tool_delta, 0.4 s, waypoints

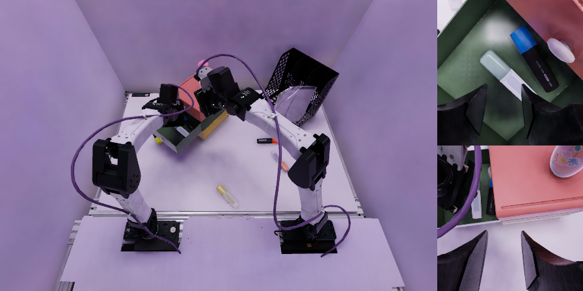R -66 583 542, -57 53 63, 74 0 67, 42. L -207 713 561, -4 78 62, 100 0 6, 43. Camera 854, -2 85 52, 100 2 0

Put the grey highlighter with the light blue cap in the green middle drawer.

R500500500500500500501 L557426429497502503509
